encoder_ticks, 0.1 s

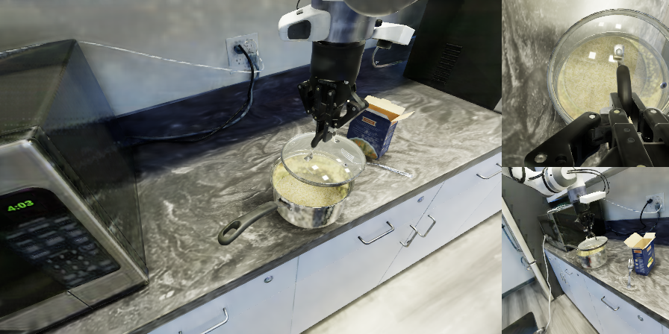R joints 17 17 -1 -99 0 116 -85, 615 178 194, 0 0 -100, -98 -17 0, 14. Camera 323 458 466, 69 -29 -67, -45 -89 -8
2246,2241,2031,919,2053,3372,1078,14

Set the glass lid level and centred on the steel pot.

2272,2251,2032,917,2013,3378,1123,0
